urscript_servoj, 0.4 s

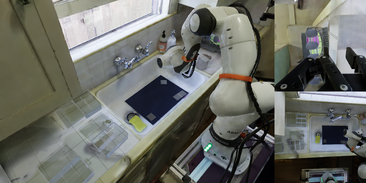R joints -30 45 5 -108 -100 103 63, 462 -477 109, -20 -96 -20, 4 19 -98, 37. Camera -49 565 868, 51 -46 -73, -67 -74 0
servoj([-0.5252, 0.7925, 0.0923, -1.8852, -1.7394, 1.8004, 1.1043])
rq_move(149)

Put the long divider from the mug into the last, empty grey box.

servoj([-0.5413, 0.7890, 0.0879, -1.8826, -1.7527, 1.8101, 1.0993])
rq_move(150)
